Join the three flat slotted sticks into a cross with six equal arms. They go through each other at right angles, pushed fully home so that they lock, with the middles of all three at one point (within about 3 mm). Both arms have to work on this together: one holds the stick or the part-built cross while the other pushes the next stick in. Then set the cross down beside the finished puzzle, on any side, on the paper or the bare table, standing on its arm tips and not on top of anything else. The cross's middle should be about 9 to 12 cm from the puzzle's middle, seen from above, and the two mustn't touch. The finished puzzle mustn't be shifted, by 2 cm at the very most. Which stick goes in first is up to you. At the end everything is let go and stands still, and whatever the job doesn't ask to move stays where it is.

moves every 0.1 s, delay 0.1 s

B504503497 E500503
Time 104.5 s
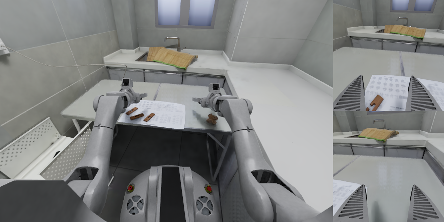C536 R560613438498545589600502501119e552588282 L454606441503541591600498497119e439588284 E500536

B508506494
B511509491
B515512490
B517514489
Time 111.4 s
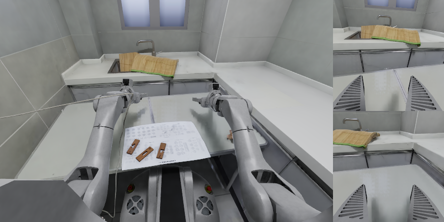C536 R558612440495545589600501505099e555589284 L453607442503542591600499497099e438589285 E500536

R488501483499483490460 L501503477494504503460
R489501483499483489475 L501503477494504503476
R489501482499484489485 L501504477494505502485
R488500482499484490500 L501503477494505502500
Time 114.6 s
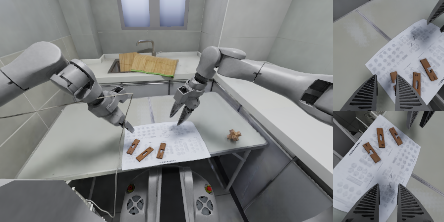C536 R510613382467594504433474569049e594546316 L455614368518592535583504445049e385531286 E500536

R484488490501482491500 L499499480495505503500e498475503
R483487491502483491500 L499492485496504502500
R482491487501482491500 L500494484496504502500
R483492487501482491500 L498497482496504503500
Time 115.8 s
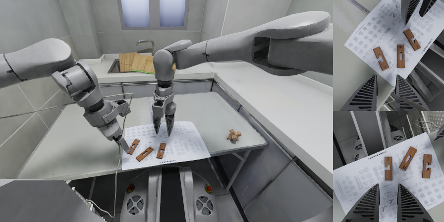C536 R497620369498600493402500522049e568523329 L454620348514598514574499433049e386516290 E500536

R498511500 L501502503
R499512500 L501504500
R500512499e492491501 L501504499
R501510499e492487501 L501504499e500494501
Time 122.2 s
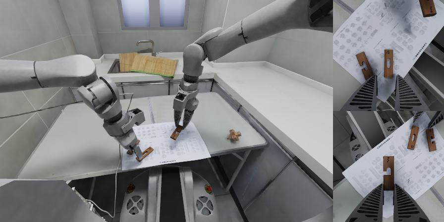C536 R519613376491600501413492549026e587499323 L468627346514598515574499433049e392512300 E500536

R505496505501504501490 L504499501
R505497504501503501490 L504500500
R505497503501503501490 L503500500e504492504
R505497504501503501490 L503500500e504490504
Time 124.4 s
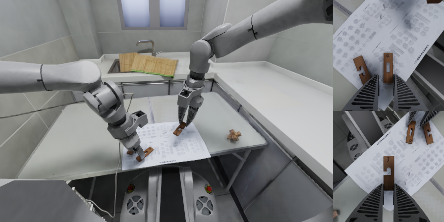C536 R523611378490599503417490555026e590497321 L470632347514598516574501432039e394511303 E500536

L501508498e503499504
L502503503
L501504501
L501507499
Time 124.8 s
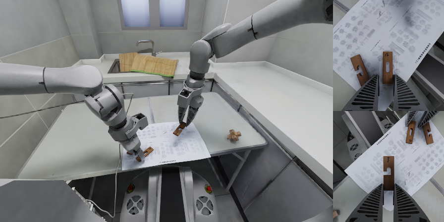C536 R523611378490599503417490555026e590497321 L470634347514598516574501432039e395511304 E500536

L501507498
L501504498
L501502498
L500502498
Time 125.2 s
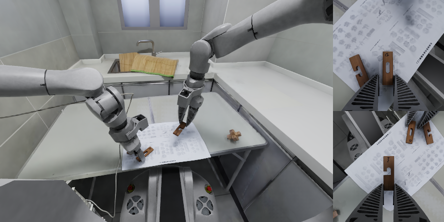C536 R523611378490599503417490555026e590497321 L470636346514598516574500432039e395512304 E500536

L500502498
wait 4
L500501500
L500501500500500501461
L500501500500500501461
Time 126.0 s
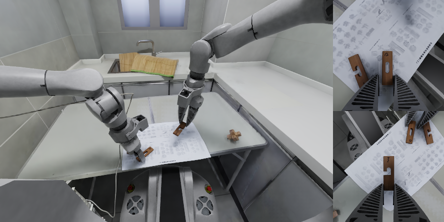C536 R523611378490599503417490555026e590497321 L470636346515598516574500432026e395512304 E500536

L500500500500500500476 B500500500
L500500500500500500476
L499499500500500500476
hold
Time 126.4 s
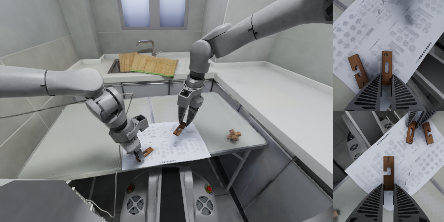C536 R523611378490599503417490555026e591497321 L470636346514598516574500432026e394512304 E500536

hold
R502499502500503501490 L501485501500500499490
R505498503501505502490 L502470502499500498490
R507498504502506502490 L502461505500499497490
R507497505502507502490 L507471510499498491490
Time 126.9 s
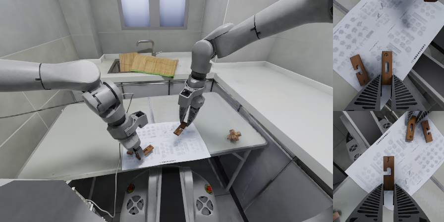C536 R525611378489599504420489559026e592496320 L471628345517597514574497433026e393509301 E500536

R508496506502508502490 L512482514497497485490
R508496507502509502490 L511489514495496482490
R508496507502509502490 L511492511494495482490
R509496506502509503490 L510494511494495483490
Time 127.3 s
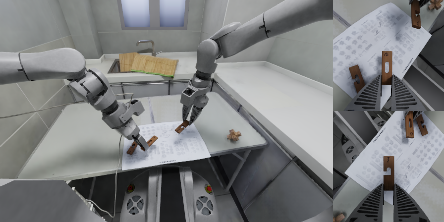C536 R528610380488599508428486568026e596495318 L478621350540591510573475437026e389509295 E500536

R509496506503509503490 L512493514495495482490
R509496507503509502490 L513492514495495482490
R509495507502508502490 L513492514495495482490
R509495507502508503490 L514492515495495482490
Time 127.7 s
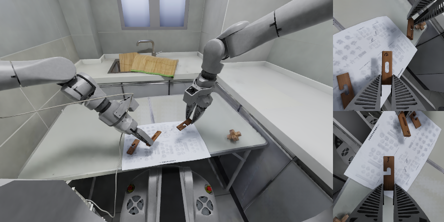C536 R532609382486598512437482575026e600493315 L484618355562578506567451444026e387512293 E500536

R509496506502509503490 L513492515495495482490
R509496506502509502490 L514492514496496482490
R509496507503509502490 L514493514496496482490
R509496507503509502490 L514494513495496482490
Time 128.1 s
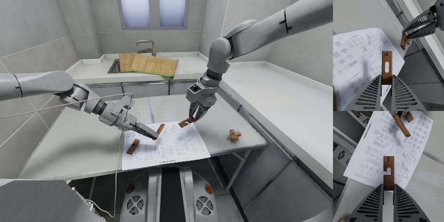C536 R535607384485597517447478582026e604493312 L490613360580559505554431451026e388517295 E500536

R509496506502509502490 L514494512495496482490
R509496506502509502490e511505494 L515494512495496482490
R509496506502509503490e511506494 L516494512494496482490
R508496507503508503490 L516494512494496482490
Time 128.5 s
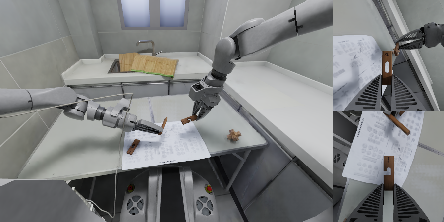C536 R539606386485597521459474587026e607493310 L496609365593537507536416460026e392525299 E500536

R508496507503508502490 L516494512495496482490
R509496506502509502490 L516494512495496482490
R509496506502509502490 L517495512494497482490
R502497504502506502490 L519498509496498488490
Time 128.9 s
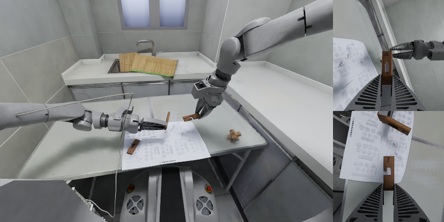C536 R543605387485595526470471591026e609493308 L502606370599512510515407468026e397534305 E500536

R495498501 L520501507499499495490e511517505
R492497501 L518499506e507511503
R492498501 L514503502498500499490
R493498501 L511502502
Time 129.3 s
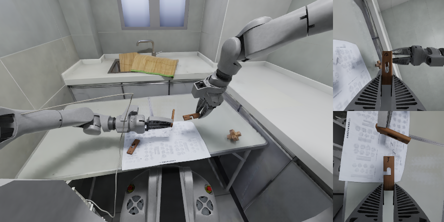C536 R542604387485595527473470591026e610493308 L508606372599507511510406469026e402540307 E500536

R494499501 L509499504
R495499501501501501490 L508498503500500499490
R495499501 L507498503
R495499501 L507498504500499498490
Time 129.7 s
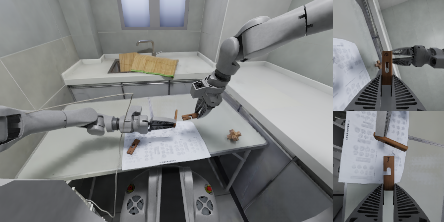C536 R540604387485595527474470592026e609493308 L511606372599507510510405469026e404541309 E500536

R495499502 L507498505
R495499501 L506499504
R496499501 L503498504
R497499502 L501498503
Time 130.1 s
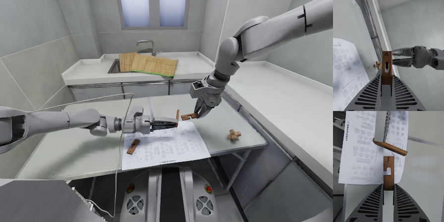C536 R540604387485595527474470592026e609493308 L513606373599505511508405470026e405542309 E500536

R497499502 L501498503
R497499502 L501498503
R498499502 L501499502
hold
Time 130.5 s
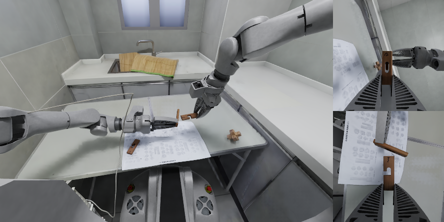C536 R539604387484595528474469591026e609493309 L513606374599505511508405469026e405542309 E500536

hold
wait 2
R498499499
R496498498 L500500500500499498490
R496499498
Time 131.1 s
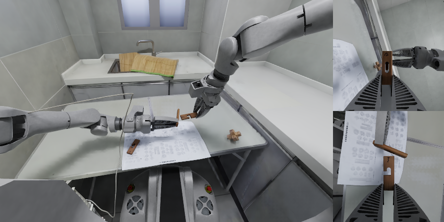C536 R538604387484595528474469591026e609493309 L514605374599504512508405469026e405542309 E500536

R497500499
hold
R499501499
hold
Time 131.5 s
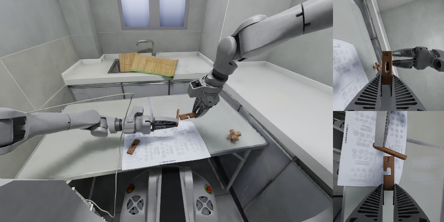C536 R537604387484595528474469591026e608493309 L514605374599504512507405469026e405542309 E500536

R499500498
R500500499
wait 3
R500501499
R499502499
R499502499
R499501499
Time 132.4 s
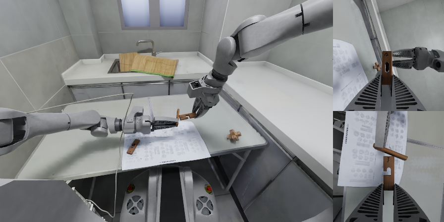C536 R537604386484595528474469591026e608493309 L514606374599504512507405469026e405543309 E500536

R498501499
R498501499
R498501499
hold
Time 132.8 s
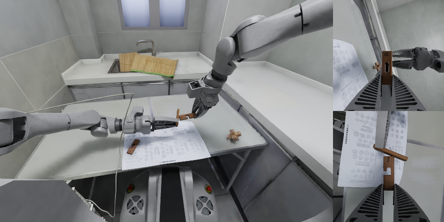C536 R537604386484595528474469591026e608493309 L514606374599504512507405469026e405543309 E500536

R499500500
R498500499
R498501499
R498501500
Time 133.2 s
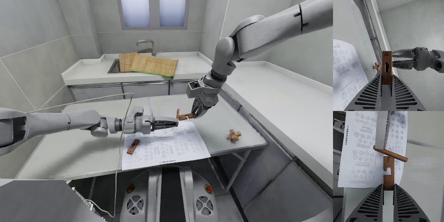C536 R536604386484595528474469591026e607493310 L514606374599504512507405469026e405543309 E500536

hold
hold
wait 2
R500499502 L501500500500498499490
R499499503 L502500500500495498490
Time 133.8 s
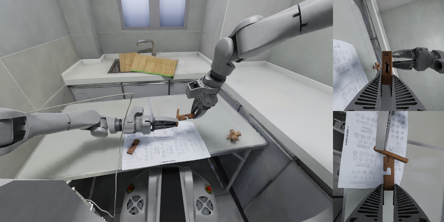C536 R536604386484595528474469591026e607493310 L514605374599503513507405469026e404543308 E500536

R499500502 L502501499500492498490
R499500501 L501502499501491497490
L501501498501492497490
R499500500 L501502498500492498490
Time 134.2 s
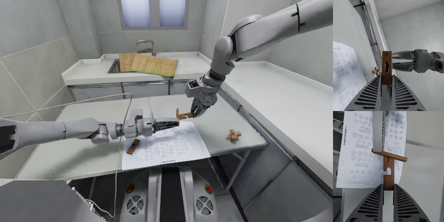C536 R535604387484595528474469591026e607493310 L515605374597499524507405469026e400545303 E500536

L501501498500494498490
R498501499 L500501498500495499490
R498500500 L500501499500497499490
R498500500 L500501499500498499490
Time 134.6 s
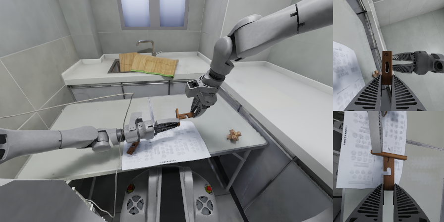C536 R535604387484595528474469591026e606493311 L515606374595497531507405469026e398547300 E500536

R498500500 L501501500500498499490
R497500499 L501501500500498499490
R496500498 L501501499500497499490
R496500498 L501501499500496499490
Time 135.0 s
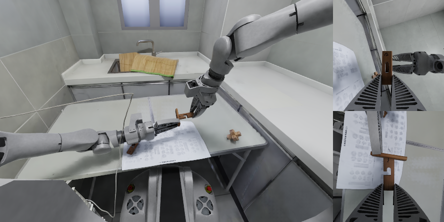C536 R534604387484595528474469591026e606493311 L516605374594495533506405469026e397548298 E500536

R495501498 L501501500500495499490
R494501499 L501501500500494499490
R496501499 L500502500500496499490
R497501498 L500502500500496499490
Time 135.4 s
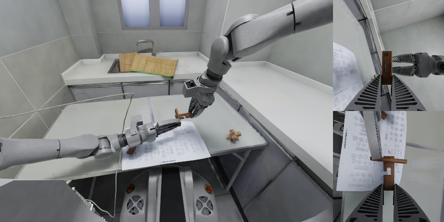C536 R532604386484595527474469591026e605493312 L516606374592494539507405469026e396550296 E500536

R495500499 L500501500500496499490
R495501498 L500501500500496499490
R495501499 L500501500500496499490
R495500499 L501501500499496499490
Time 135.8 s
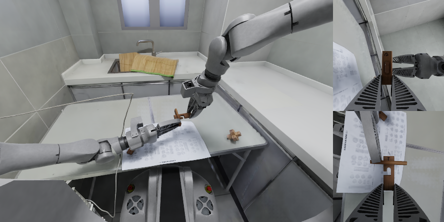C536 R530604386484595528474469591026e604493312 L516605374590492543507405468026e396551295 E500536

R494500499 L500501500499496499490
R496500499
R496501499
R495500499
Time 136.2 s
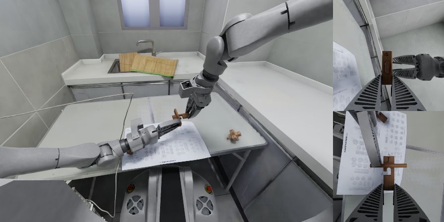C536 R528604385484595528474469592026e602493313 L516605374588492546507405469026e396552294 E500536

R494500498
R494501499
R494501499
R494500498
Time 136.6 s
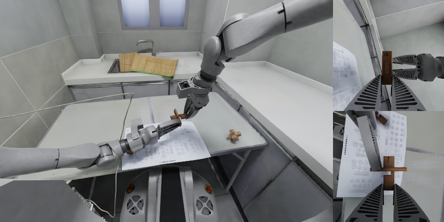C536 R526604384484595527474469591026e601493314 L516606374588492546507405469026e396552294 E500536

R494500499
R494500499
R495501499
R495501499
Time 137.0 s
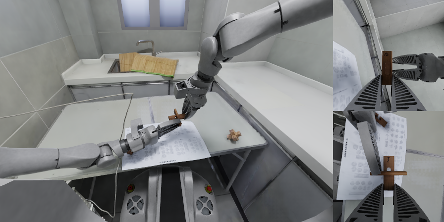C536 R523604384484595527474469591026e600493315 L516606374588492547507405469026e396552293 E500536

R494500498
R494500498
R497501499
hold
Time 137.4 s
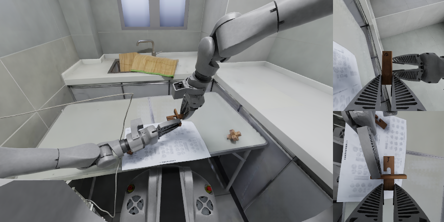C536 R521604383484595528474469591026e598493316 L516605374588492547507405469026e396552293 E500536

hold
hold
R500500500500500500514
R500500500500500500512
R500500500500500500511
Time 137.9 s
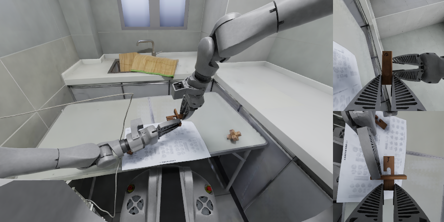C536 R521604383484595528474469591034e598493316 L516606374588492547507405469026e396552293 E500536

hold
hold
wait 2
R500503501499500500500
R500505501498499501500
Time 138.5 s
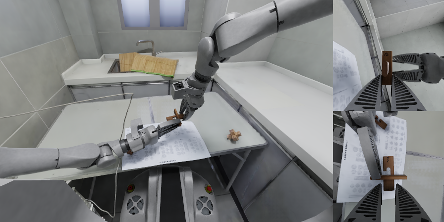C536 R521604383484595528474469592036e598493316 L516606374588492547507405469026e396552293 E500536

R500504500
R502504499
R503503499499500499464
R502503500499500499464
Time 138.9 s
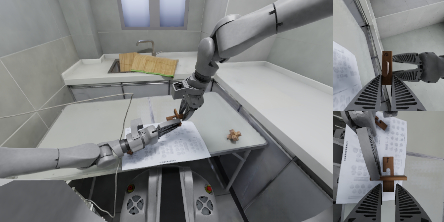C536 R521605383483595526474470592027e598494316 L516606374588492547507405469026e396552293 E500536

R502502500499500500474
R502502500499500500474
R502502500499500500474
R501501500
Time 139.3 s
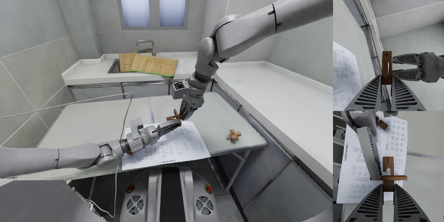C536 R521605383483595525474471592027e598494316 L516606374588492547507405470026e396552293 E500536

hold
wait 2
L501500500500500500526
L501500500500500500526
L500500500500500500523
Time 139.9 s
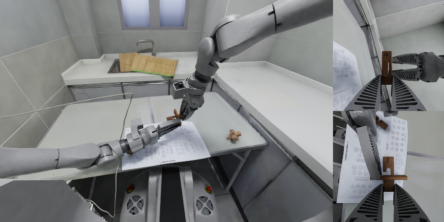C536 R521605383483595525474471592027e598494316 L516606374588492547507405470046e396552293 E500536

hold
hold
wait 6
L489503491501501501500
L478505481501502502500
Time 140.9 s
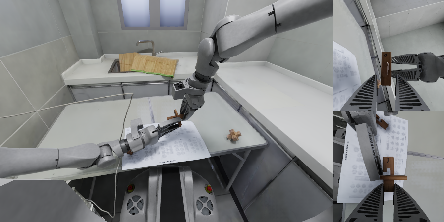C536 R521605383483595525474471592027e598494316 L515605373588491546507405468050e394551292 E500536

L472509477501502503500
L477508485503505508500
L483506493505509514500
L485501501506510516500
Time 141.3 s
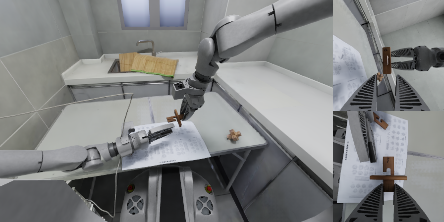C536 R521605383483595525474471592027e598494316 L507608365592500539515408464050e390545289 E500536

L485499504506509516500
R503499501499503500490 L485498505507509516500
R506498502498507501490 L486497504507510515500
R508498502497509501490 L486498504507510515500
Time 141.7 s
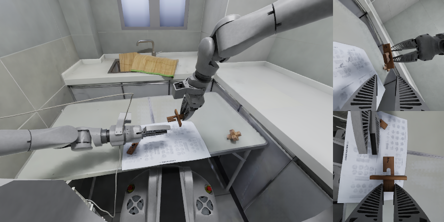C536 R522605383484596524477473593027e598494316 L502609365595517525528417452050e388535290 E500536

R508499503496509501490 L486499505507510516500
R508499503496508501490 L486498505507509516500
R508499502497508501490 L486497505507509516500
R508499502497508500490 L487497504506510515500
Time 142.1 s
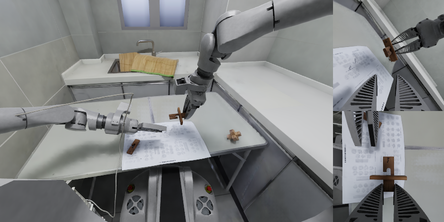C536 R525604384485597521489477597027e598494317 L496610365592537515538430440050e387528292 E500536

R509499503496509500490 L487497504506510515500e502488505
R508499502496509501490 L488497503507510515500e502489505
R508499502497508501490 L489501499506510515500
R508499501496508501490 L490499499506511515500
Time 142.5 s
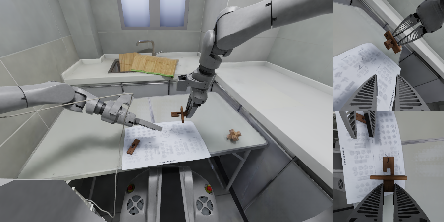C536 R528603386486597519500481598027e597495318 L490611366583556506543445429050e388522294 E500536

R509499502496509501490 L490496502506511515500
R509499502497509501490 L490495502507510515500
R508499501496508501490 L490496502507510515500
R508499502496508501490 L490497501506511515500
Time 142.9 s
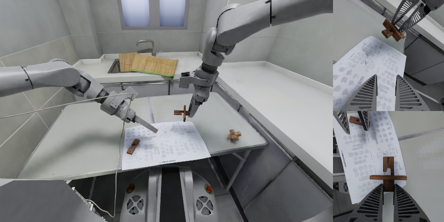C536 R531602386487598515512486598027e596496318 L485610367569572501542462418050e390517297 E500536

R508499502497509501490 L490498500506511515500
R508499501497509500490 L491497501507511514500
R508499503496509500490 L490497501507512514500
R507499503496508501490e498508504 L491498501507514512500
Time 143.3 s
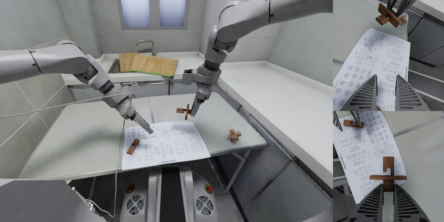C536 R534601388487598512524491597027e596497319 L480611367552585499534478409050e393512302 E500536

R507499501496508501490e500508503 L492498501506515511500
R511501501496509501490 L493498501506516509500
R509500501496509501490 L495497502507517508500e506494507
R508499501496508501490 L495498502507517506500
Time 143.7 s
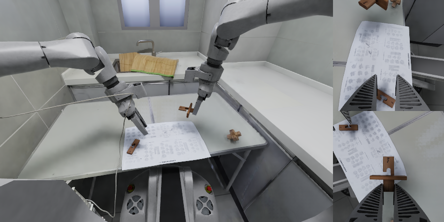C536 R538600389487599509535496594027e595499320 L475612367538592497515490402050e396508305 E500536

R507499501496508501490 L496501500505518505500
R507499501497509501490 L495501501505519505500
R507499501497509501490 L495500503505519504500
R508499502496508500490 L495500502505518504500
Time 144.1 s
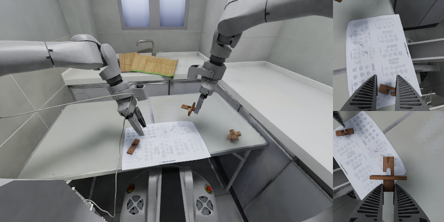C536 R540599389486599506546501589027e593500321 L473613367530595494489497401050e398506307 E500536

R508499501496508500490 L494501502505518504500e506486504
R505501500498505500490 L494501502505518504500e507484504
R503502498 L495495509507518504500
Re498493499 L495497506507519505500
